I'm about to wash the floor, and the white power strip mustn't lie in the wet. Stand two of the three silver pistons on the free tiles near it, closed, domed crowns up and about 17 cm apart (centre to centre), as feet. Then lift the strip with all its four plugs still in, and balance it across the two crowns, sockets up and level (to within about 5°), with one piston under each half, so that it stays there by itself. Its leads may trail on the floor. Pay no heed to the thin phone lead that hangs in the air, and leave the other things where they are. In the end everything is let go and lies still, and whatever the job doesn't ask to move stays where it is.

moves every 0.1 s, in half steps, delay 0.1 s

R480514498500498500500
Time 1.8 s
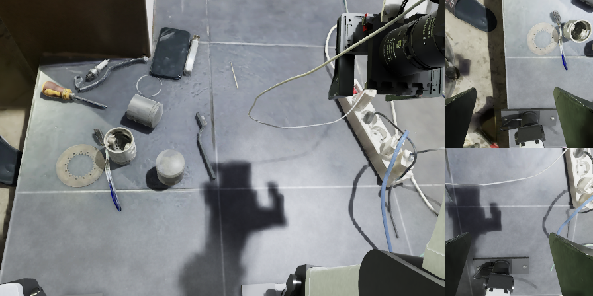C564 R560607324499588547600500504087 L422609314499589545600499505087

R460528495500496500500
R441540491500494500500
R433538487502496500500
R446526486
R448528486502502500500
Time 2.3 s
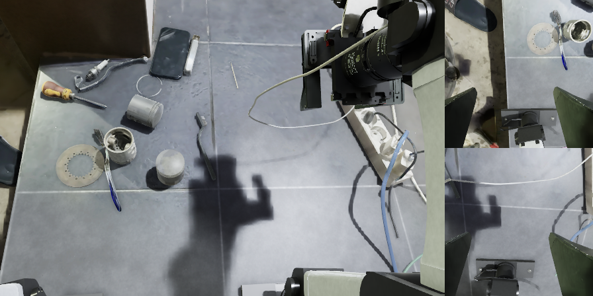C564 R549616323495590544599500512087 L422609314499589545600499505087

R443532489504502499500
R437538488502500500500
R437540488502500500500
R437540488
R437538488504502501500
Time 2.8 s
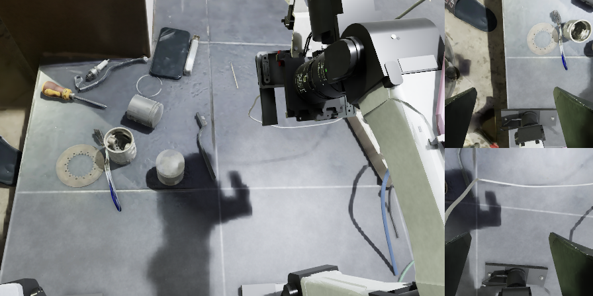C564 R535626321493590542598499517087 L422609314499589545600499505087

R437538488504502501500
R437538488504502501500
R437540488504502501500
R437542490502502500500
R436546492500502500500
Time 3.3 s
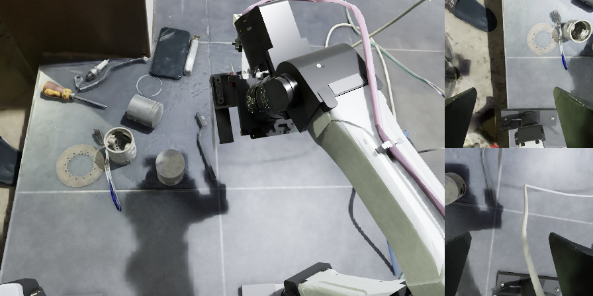C564 R520635319491590542597500522087 L422609314499589545600499505087

R438550494500502500500
R436554494498500500500
R436552492498500498500
R436552492498500498500
R440550493498500498500
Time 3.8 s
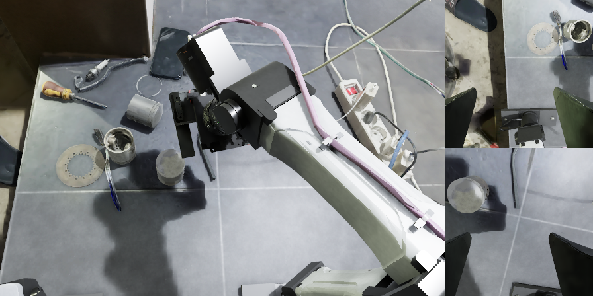C564 R506646317489591541596500527087 L422609314499589545600499505087

R448542494
R458536497500502500500
R466530496
R480520498
R482516498
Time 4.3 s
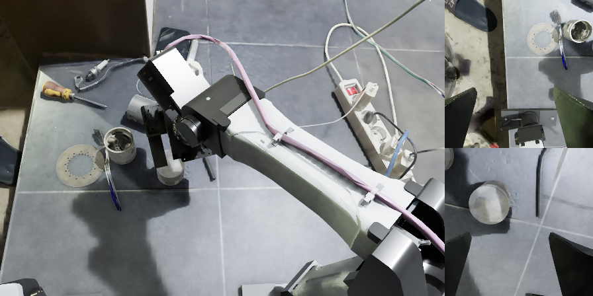C564 R497653316488591539596500529087 L422609314499589545600499505087

R484516500502502498500
R482516500
R482516498
R484514498
R484514498502500498500
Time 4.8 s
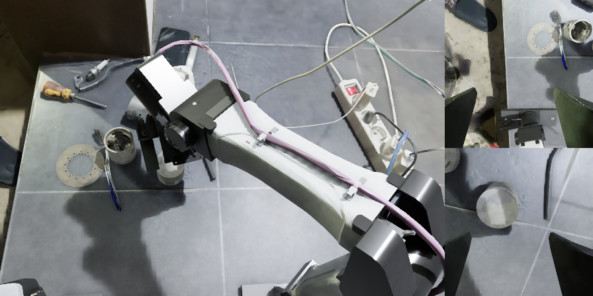C564 R494655316488591539595500530087 L422609314499589545600499505087

R484514500
R487512501
R492508500
R496504501
R496502501
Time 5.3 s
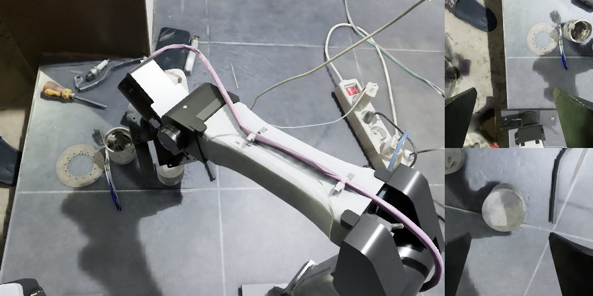C564 R492657315488591539595500531087 L422609314499589545600499505087

R498502502
R496504501
R498504502
hold
hold
hold
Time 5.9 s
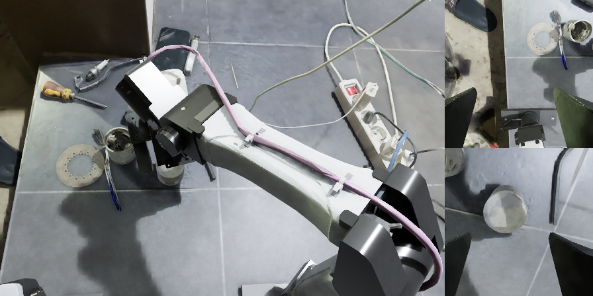C564 R492657316488591540596499530087 L422609314499589545600499505087

hold
hold
R492528506
R485556513
R492552506
R498554500
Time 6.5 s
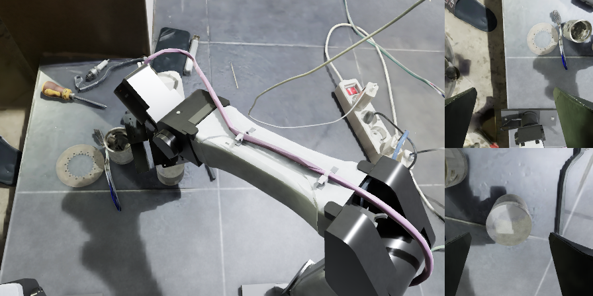C564 R490664317489591540596499529087 L422609314499589545600499505087

R495550503
R498550502
R503548497
R502528498498500500493
R500516500498500500493
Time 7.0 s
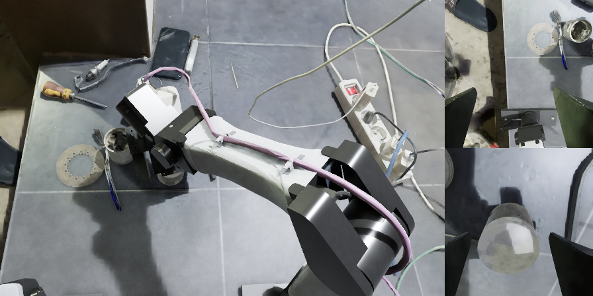C564 R489674318489591540596499530085 L422609314499589545600499505087

R500506500498500500491
R500504500500500502495
R500502500500500502491
R500500500500500502493
R500498500500500502489
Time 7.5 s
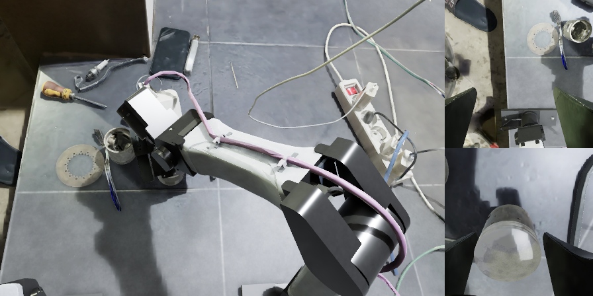C564 R489675318489591540596499530070 L422609314499589545600499505087

R500498500500500502492
R500498500500500502460
R498496502500500502460
R498496502500500502460
R498496502500500502460
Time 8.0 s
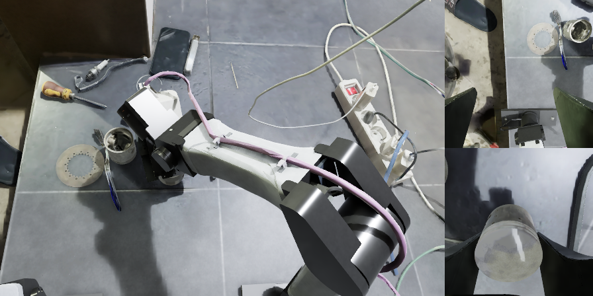C564 R489675318489591540596499530057 L422609314499589545600499505087

R498496502500500502460
R498496502
R498496502
R500474500
R502450498
R516430502
R523412515506498508490
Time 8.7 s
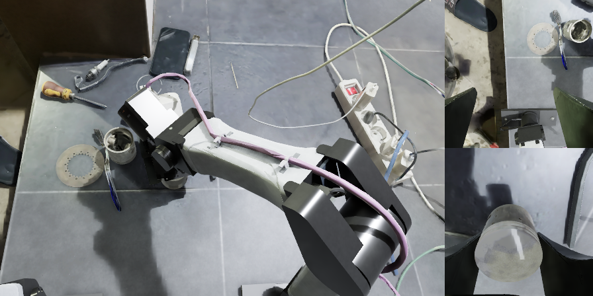C564 R492674314492594535595497530057 L422609314499589545600499505087

R541410528512498511490
R557420529514498509490
R554440523511496507490
R568466509506494501490
R582486502502494498490
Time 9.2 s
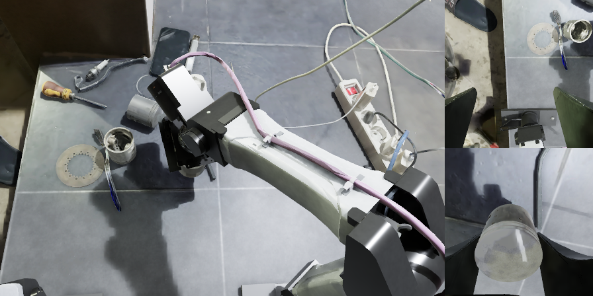C564 R502662318488591539596501529057 L422609314499589545600499505087

R592492500502494498490
R563488502504492499490
R561486503504492499490
R569490503502492500490
R587490503502494498490
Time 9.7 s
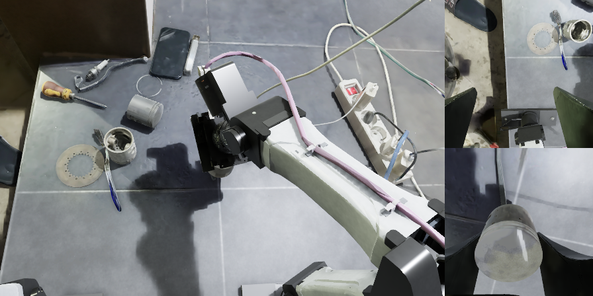C564 R517662318488592538596501528057 L422609314499589545600499505087

R561490501504492499490
R558490499504488499490
R566492498502490500490
R586492501504492501490
R560490499504490501490
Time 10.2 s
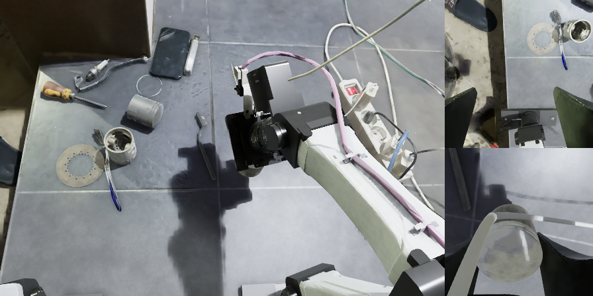C564 R533661319489592539596500527057 L422609314499589545600499505087

R556492498504488501490
R564492498502488500490
R582494498502490498490
R556492498504488499490
R553492500504486501490
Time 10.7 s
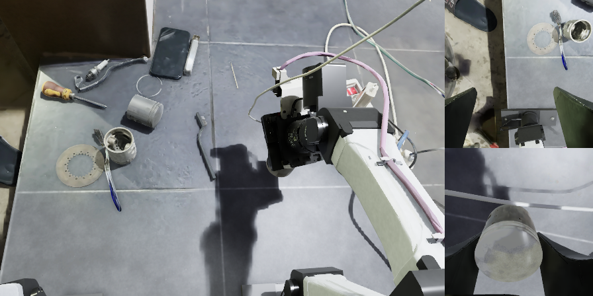C564 R548661320489592538596500527057 L422609314499589545600499505087

R562492498504488501490
R582492502504490501490
R554490504504488499490
R554498508504486499490
R560502514506488501490
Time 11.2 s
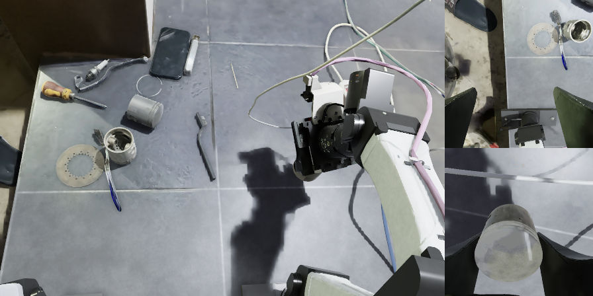C564 R560662318488592537596501529057 L422609314499589545600499505087

R562502516506490501490
R553510518508488500490
R544514524511488498490
R534514520508490500490
R520522511504492501490
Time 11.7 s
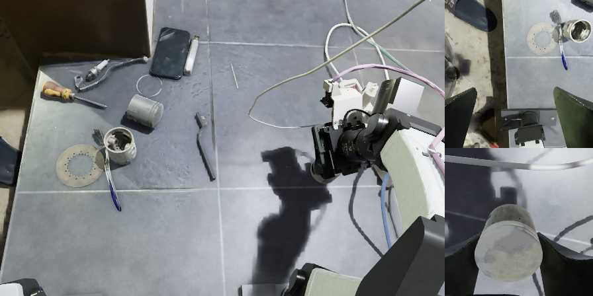C564 R572666319488592538595501530057 L422609314499589545600499505087

R511526507504494501490
R503528503504494501490
R501528496
R501522496
R500518498
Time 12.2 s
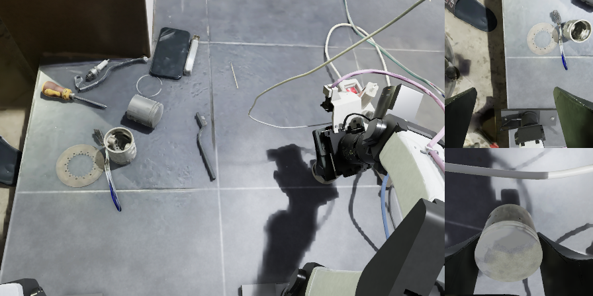C564 R573671320487591539595499532057 L422609314499589545600499505087

R500518498
R500520498
R500522498
R500516498
R500510498
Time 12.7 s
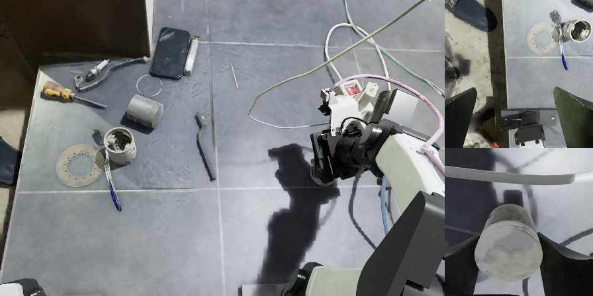C564 R573674320487591539594499533057 L422609314499589545600499505087

R500506498
R500504498
R500504498
hold
hold
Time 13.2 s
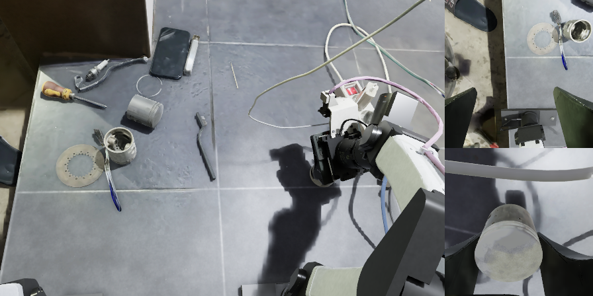C564 R573675320486591539594500533057 L422609314499589545600499505087

hold
hold
R500502500
R500504500
R500504500498500502531
R498504498498500502531
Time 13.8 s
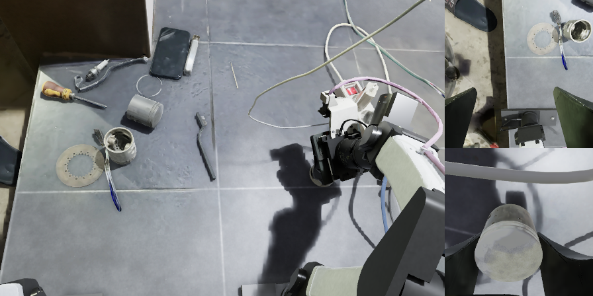C564 R573675320486591539594500534061 L422609314499589545600499505087

R500500500500500500526
hold
hold
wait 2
R502472502
R501446506502498502500
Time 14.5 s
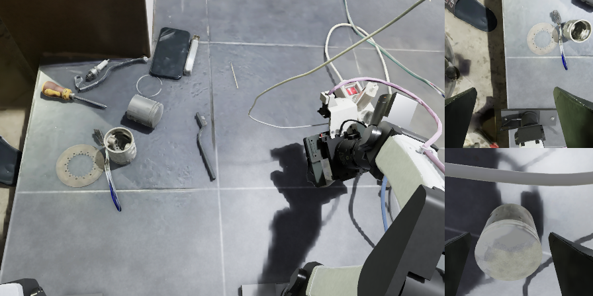C564 R572676319485591537594502534087 L422609314499589545600499505087

R497404522511492505500
R497372540523488505500
R480354545532482511500
R466352543535478516500
R441366542536472521500
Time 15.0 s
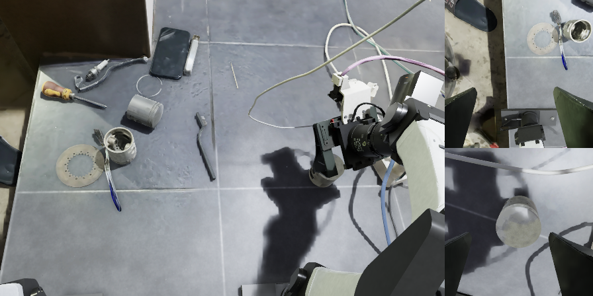C564 R569656321475588540591508540087 L422609314499589545600499505087

R425380542536470522500
R410414537532470524500
R400440535530472523500
R409456529524476520500
R407476522520480521500
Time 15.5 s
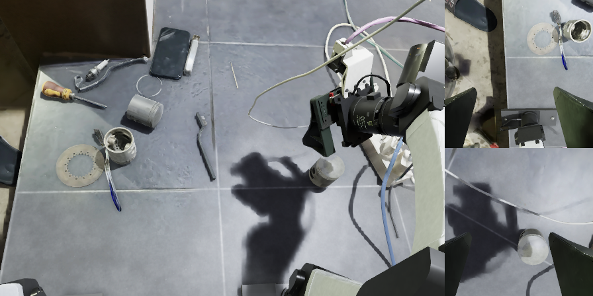C564 R556641329457574551582508557087 L422609314499589545600499505087

R404498515516482522500
R397510510511482523500
R420506500504488519500
R422506501504490519500
R419506506508488518500
